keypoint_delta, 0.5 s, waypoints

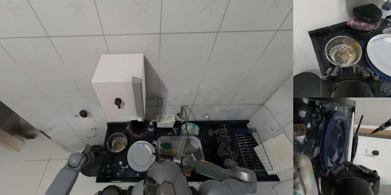R 18 1218 419, -89 29 36, -31 -95 0, 3. L -360 1128 422, 33 78 53, 90 -9 -43, 35. Camera 1305, -2 76 65, 100 3 0

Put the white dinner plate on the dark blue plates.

R500518497499497501502505501 L500500500504499498496500502
